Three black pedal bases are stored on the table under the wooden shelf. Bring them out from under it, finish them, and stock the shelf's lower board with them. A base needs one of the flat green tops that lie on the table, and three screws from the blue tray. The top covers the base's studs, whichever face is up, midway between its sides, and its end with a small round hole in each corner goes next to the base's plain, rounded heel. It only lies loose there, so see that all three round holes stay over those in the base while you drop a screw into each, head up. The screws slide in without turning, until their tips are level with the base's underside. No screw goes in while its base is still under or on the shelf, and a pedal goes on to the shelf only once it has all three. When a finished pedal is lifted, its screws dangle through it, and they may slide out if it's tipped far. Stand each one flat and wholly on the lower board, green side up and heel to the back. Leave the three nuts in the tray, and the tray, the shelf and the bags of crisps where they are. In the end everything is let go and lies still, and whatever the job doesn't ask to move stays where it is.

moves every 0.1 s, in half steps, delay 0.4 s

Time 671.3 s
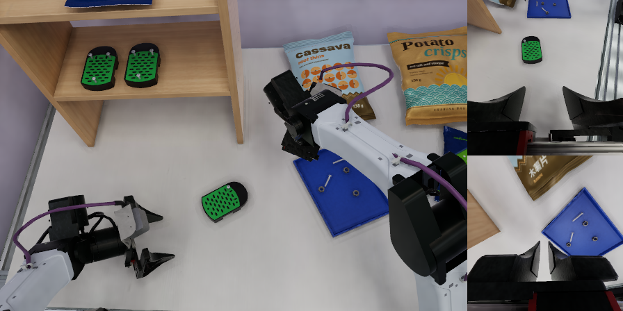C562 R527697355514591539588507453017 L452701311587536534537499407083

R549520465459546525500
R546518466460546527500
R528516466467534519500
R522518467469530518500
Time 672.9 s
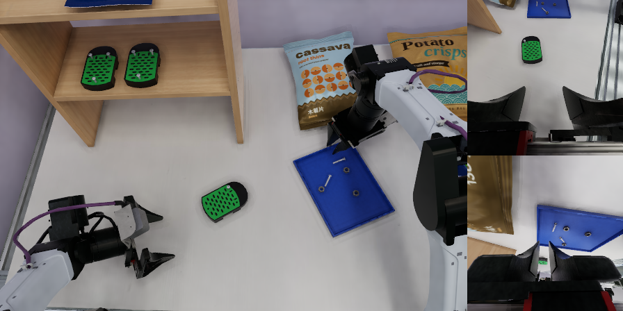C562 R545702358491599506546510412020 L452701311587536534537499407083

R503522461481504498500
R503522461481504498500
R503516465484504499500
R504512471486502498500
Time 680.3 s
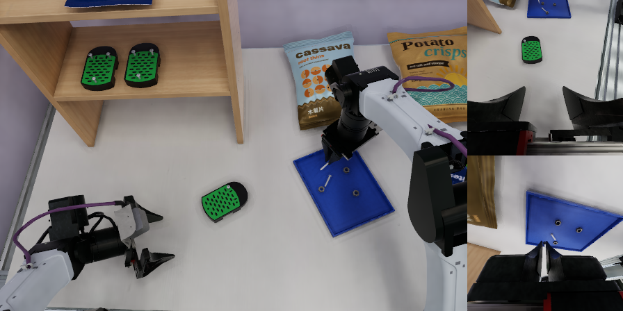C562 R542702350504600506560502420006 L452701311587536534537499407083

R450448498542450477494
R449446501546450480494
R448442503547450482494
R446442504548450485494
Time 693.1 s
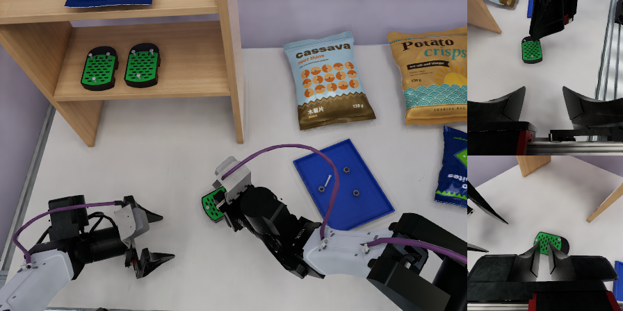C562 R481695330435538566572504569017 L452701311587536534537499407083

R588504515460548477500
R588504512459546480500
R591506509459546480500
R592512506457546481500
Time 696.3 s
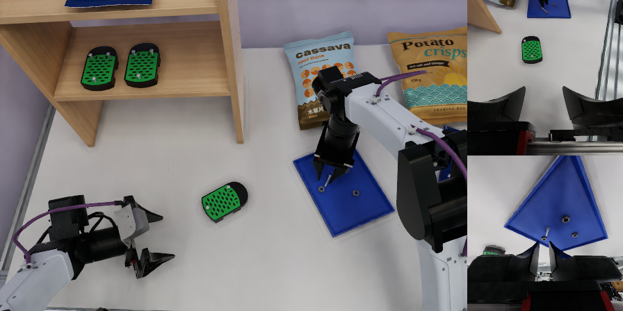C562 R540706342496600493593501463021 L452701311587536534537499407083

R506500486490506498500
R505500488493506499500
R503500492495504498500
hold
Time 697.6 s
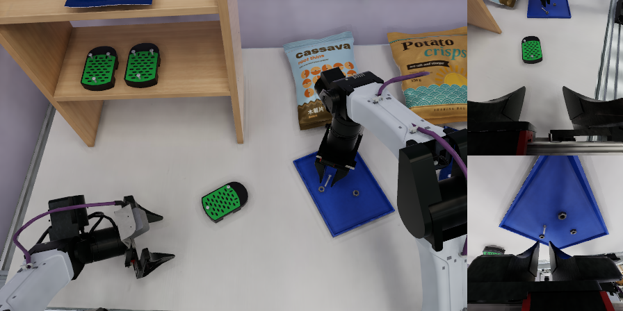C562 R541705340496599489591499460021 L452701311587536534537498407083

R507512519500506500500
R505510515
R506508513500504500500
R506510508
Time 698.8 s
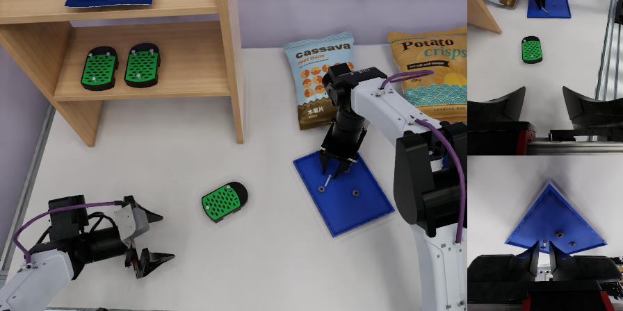C562 R544710347495599489588499453021 L452701311587536534537498407083

R500512500
R500512500
R500512500
R500510500498500501479
R501508502500500500479
R501508502500500500488
R501508502500500500494
R501508502500500500494
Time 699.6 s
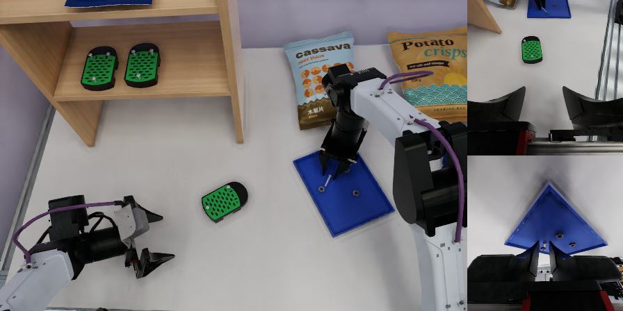C562 R544711346495599488588498453017 L452701311587536534537498407083

R501506502500500500494
R501492502504500500494
R501478502507500501494
R501454502513500503494
R500430500518500505494
R487416495529490499494
R475406494540480496494
R463416493547472491494
R451434491550464484494
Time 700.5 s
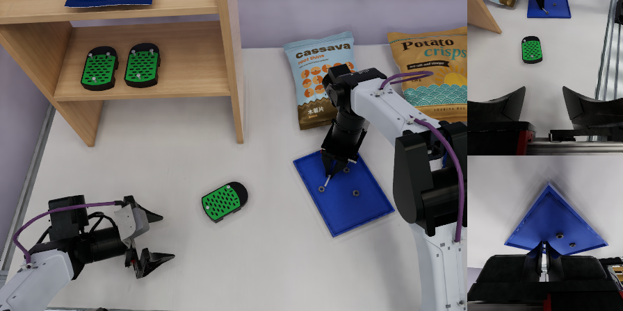C562 R544711346495599488588499453007 L452701311587536534537498407083

R446452491550460484494
R451462495552460483494
R456458501553462485494
R455450509556462488494
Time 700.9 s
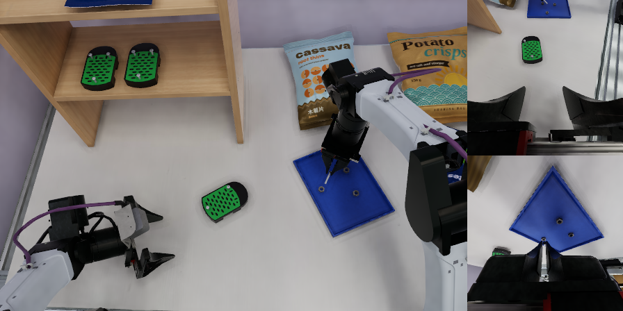C562 R541702345496600501591504458007 L452701311587536534537498407083

R452442510560460491494
R451440509561460492494
R449438509560460495494
R447436510562462499494
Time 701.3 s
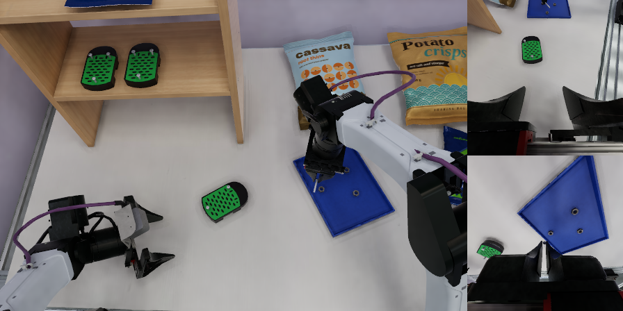C562 R534701340501598518597503477007 L452701311587536534537498407083

R447436510561462501494
R446434509562464503494
R443430510563464507494
R439426512563464509494
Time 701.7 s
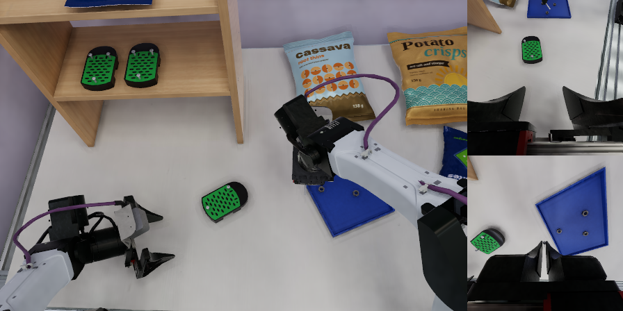C562 R527698338498592538600503496007 L452701311587536534537498407083

R438424510563464514494
R436422511563464516494
R435420508562464518494
R432416507562462521494
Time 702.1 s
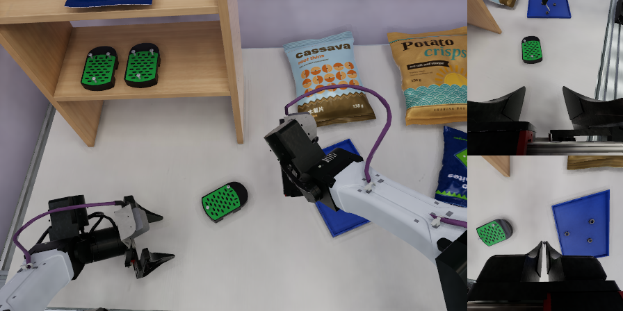C562 R520695336489583555599503515007 L452701311587536534537498407083

R431412505562462525494
R429408501561462528494
R425414497559460534494
R420420492558460536494
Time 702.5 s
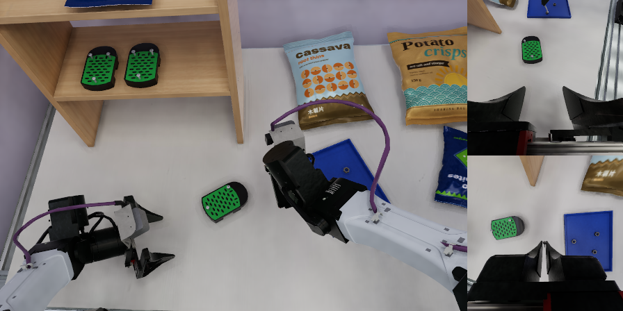C562 R513692334474569567594503533007 L452701311587536534537498407083

R421426490557458539494
R420426488556458542494
R420430486554458542494
R420436482550458542494
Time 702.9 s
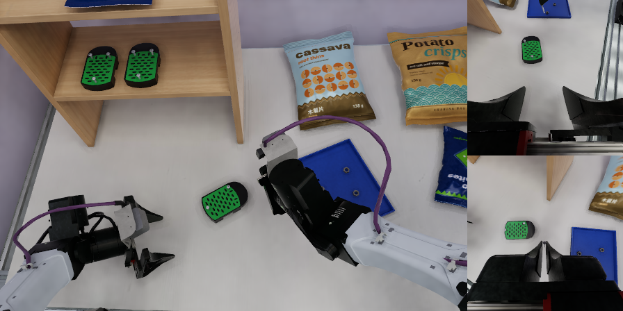C562 R507689334458553574587502548007 L452701311587536534537498407083

R427454482543462537494
R434466483536468532494
R449480487527476523494
R465486488520484514494
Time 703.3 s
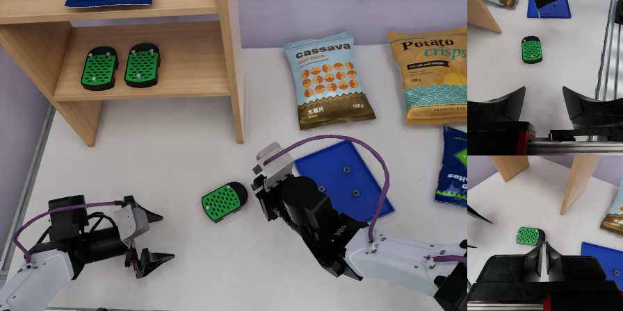C562 R499688333440533573578504562007 L452701311587536534537498407083

R474484488517488512494
R480484490515490508494
R483480488513492509494
R485482487512492505494
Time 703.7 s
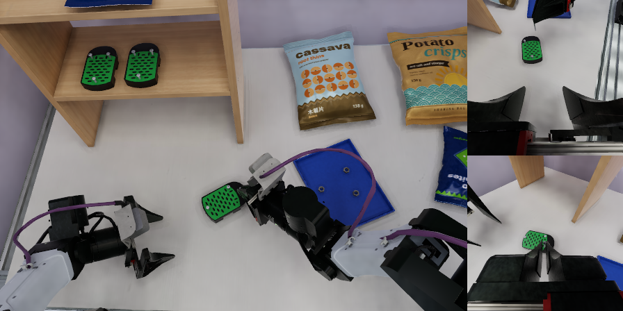C562 R492692333429522567570506572007 L452701311587536534537498407083

R486478489512494505494
R486484489511494504494
R486488489508494503494
R486490489507494501494
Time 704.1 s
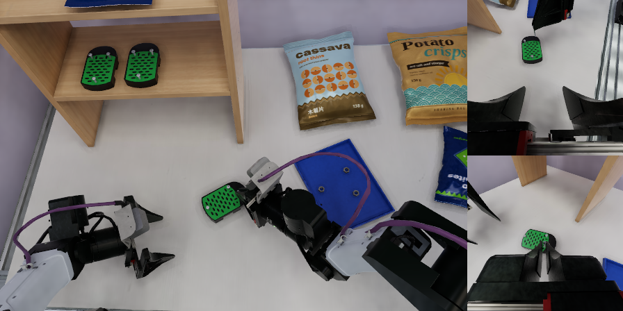C562 R491695333428522566568506573007 L452701311587536534537498407083

R486484489508494503494
R484480490508494503494
R484478490509494505494
R485476492509494505494
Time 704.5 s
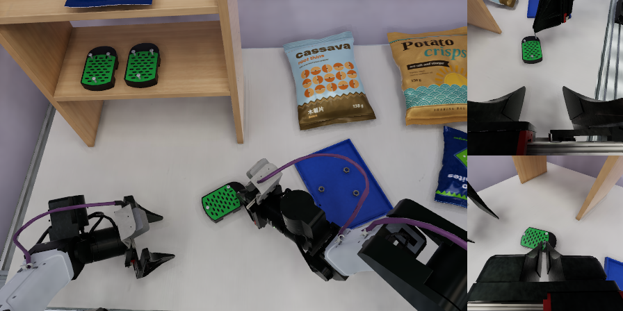C562 R491698333428523565568506573007 L452701311587536534537498407083

R485476492509494505494
R485474492511494504494
R485474492509494505494
R488474495509496505494
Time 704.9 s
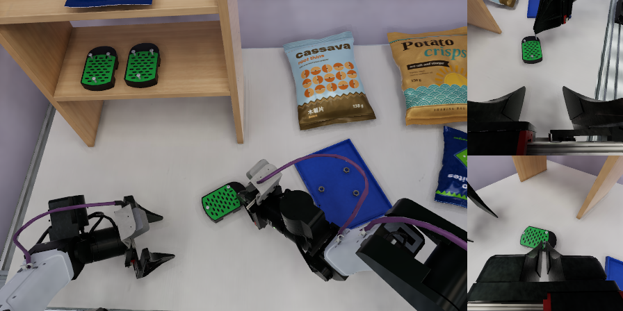C562 R491699333428524565568506573007 L452701311587536534537498407083

R494476501507498505494
R497480504507500505494
R499484503
R501488502
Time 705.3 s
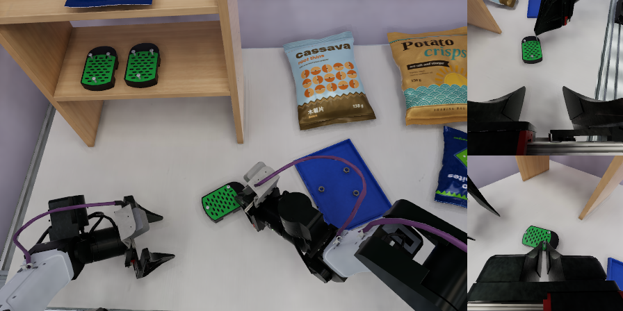C562 R489698331427524564567505574007 L452701311587536534537498407083

R503494501
hold
hold
hold
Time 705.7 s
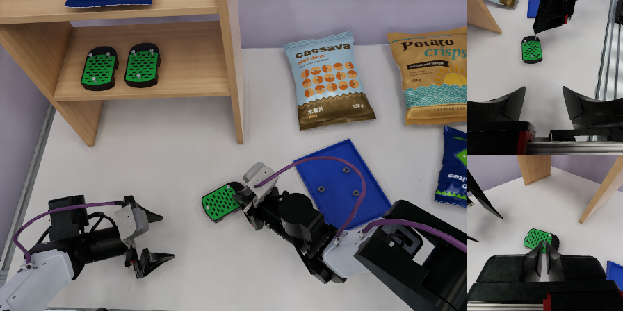C562 R489696332426520564566504575007 L452701311587536534537498407083

R503506501500500496494
R503514501501500493494
R504516503501500493494
R503522501500500491494
R503528501497500490494
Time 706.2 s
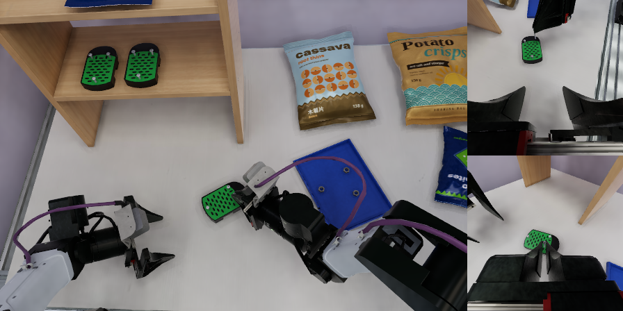C562 R488695332426519564566504575007 L452701311587536534537498407083

R503528501496500493494
R503526501496500493494
R503526501495500494494
R503526501495500494494
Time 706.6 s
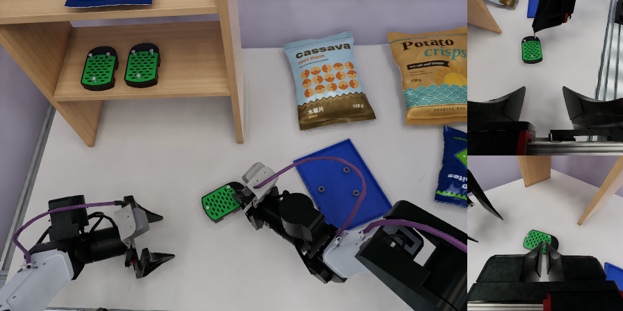C562 R489695332426519564566501576007 L452701311587536534537498407083

R503526501495500494494
R502526499495500494494
R503526501495500494494
R503524501495500494494
R503518501
R501508502
hold
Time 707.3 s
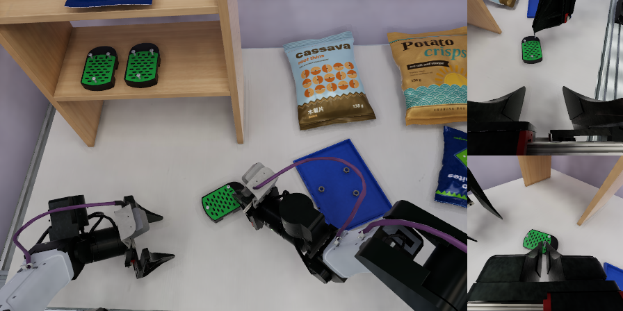C562 R489696332426520564565500576007 L452701311587536534537498407083

R498496505
R497494504
R497494504
R499496503
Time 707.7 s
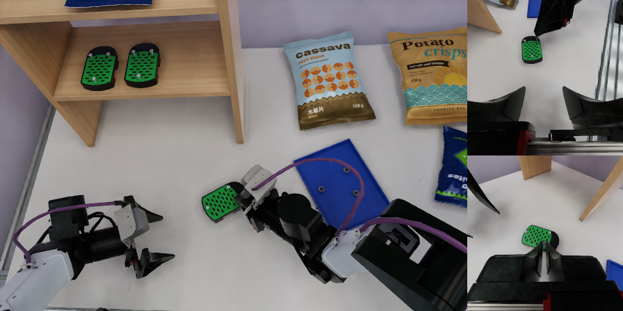C562 R489699331426524563565500576007 L452701311587536534537498407083

hold
hold
R501500502
R501502502
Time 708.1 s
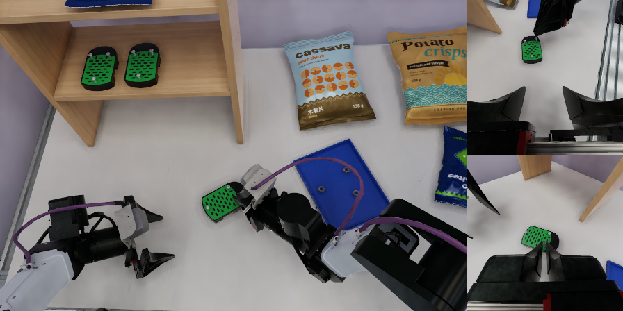C562 R489699332426523563565500576007 L452701311587536534537498407083

R501504502
R501508502
R500508500499500498494
R498508501
R500510500
R501514502
R503514501499500498494
R503514501
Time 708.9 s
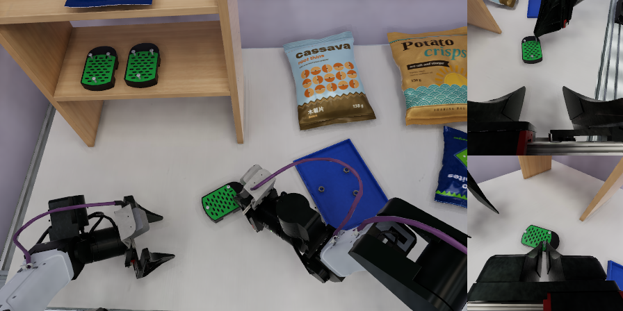C562 R489700332426524563565500576007 L452701311587536534537498407083

R502508499
hold
hold
hold
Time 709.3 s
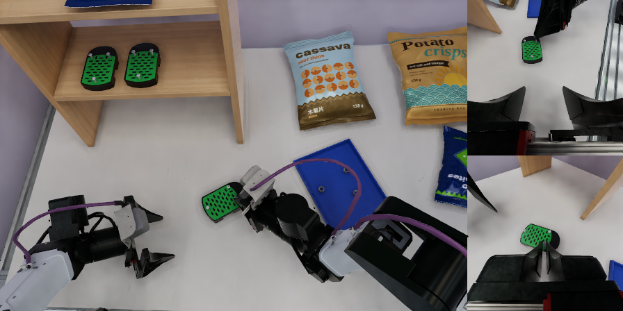C562 R489702332426525563565500576007 L452701311587536534537498407083

R500502500500502500494
R502506499
R502506499
R502504499
R502502499499500498514
R500500500500500500510
R502500499500500500509
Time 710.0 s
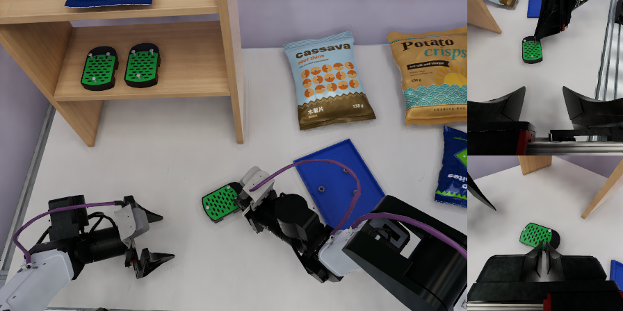C562 R489703332427526563565500576007 L452701311587536534537498407083

hold
hold
hold
R503484501503502501500
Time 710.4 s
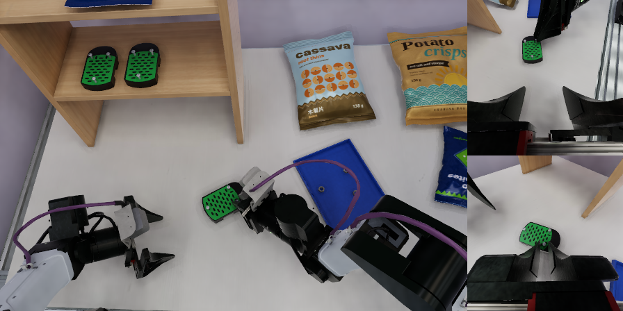C562 R489703331427526563565500576017 L452701311587536534537498407083

R500470500504500505500
R511440499509504509500
R520412499511506513500
R551412499508514507500
R578434500500522500500
R598472496491526491500
R609500495484530486500
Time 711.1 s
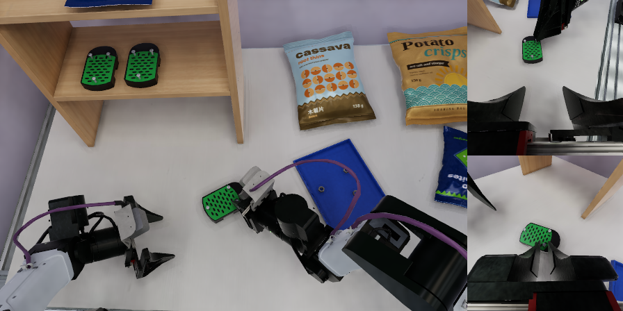C562 R489701331426524563565500576017 L452701311587536534537498407083

R610512493481530485500
R609512491481532485500
R609510491480532486500
R610512488478532486500
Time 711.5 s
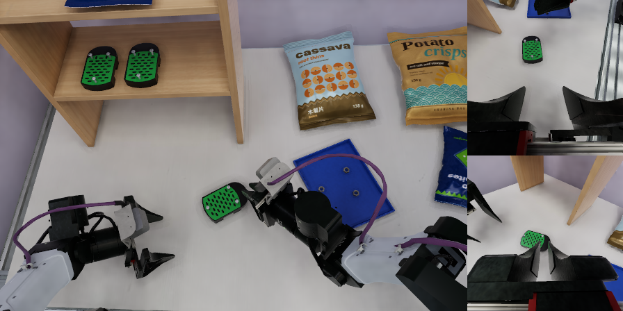C562 R497687332431519569571499571017 L452701311587536534537498407083

R610514488476532487500
R613520485474532488500
R611526481471530487500
R610528479471530487500
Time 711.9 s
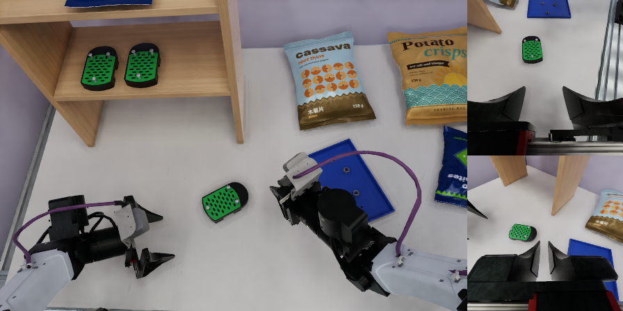C562 R512685332442526577580498561017 L452701311587536534537498407083

R609528478471530487500
R608528476471530490500
R605524478471530490500
R604518480471530492500
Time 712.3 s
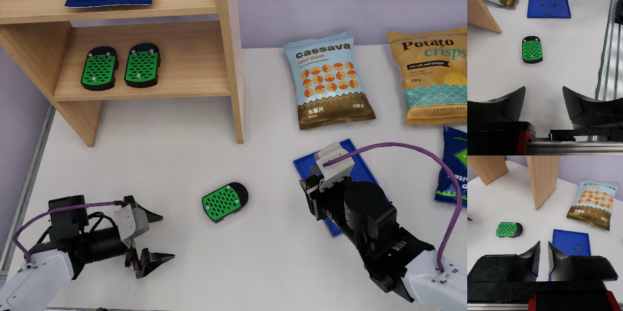C562 R527681332455532583588499548017 L452701311587536534537498407083

R598510481475528494500
R595500485476526496500
R586494485479522499500
R573494484479518499500
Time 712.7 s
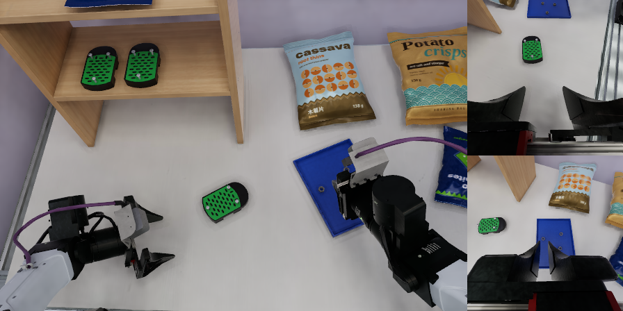C562 R544682331470542585594498534017 L452701311587536534537498407083

R556498483482514500500
R543498483484508499500
R531498485488506499500
R523494489491504500500
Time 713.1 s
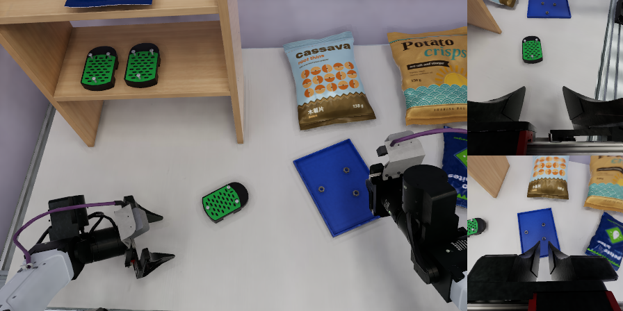C562 R560681330485551585598499518017 L452701311587536534537498407083

R520492490496502500500
R519490493496502500500
R517488494498502501500
R513486496498502501500
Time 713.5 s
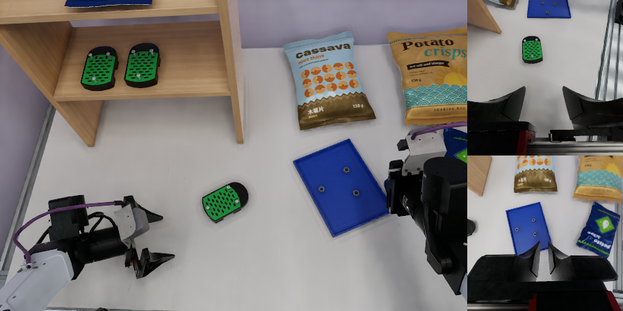C562 R567681329492557582599499511017 L452701311587536534537498407083

R514488497498502501500
R513488498498502501500
R508488498
R501490497
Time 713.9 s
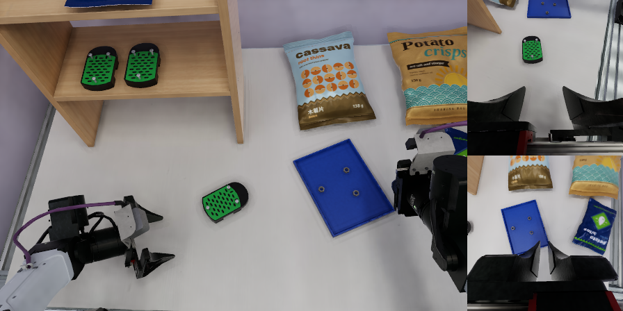C562 R571681328494559581600499508017 L452701311587536534537498407083

R498492496
R496492497
R496492497
R497492499
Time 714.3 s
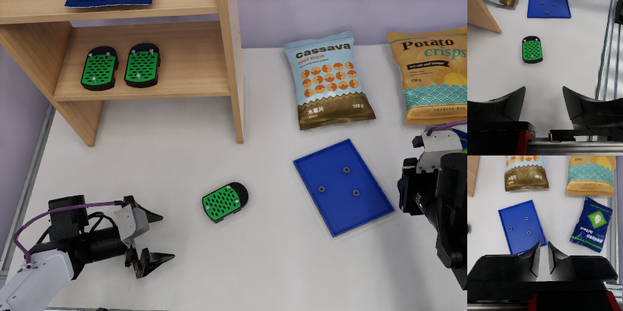C562 R573681328496559580600499506017 L452701311587536534537498407083

R497492499
R499492498
R499496498
hold
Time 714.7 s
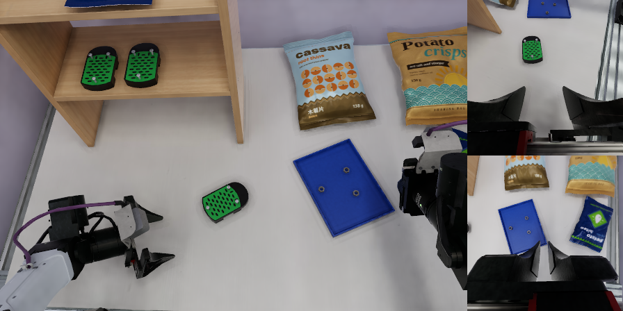C562 R573681328496560580600499506017 L452701311587536534537498407083

hold
hold
hold
L519486515502496499500
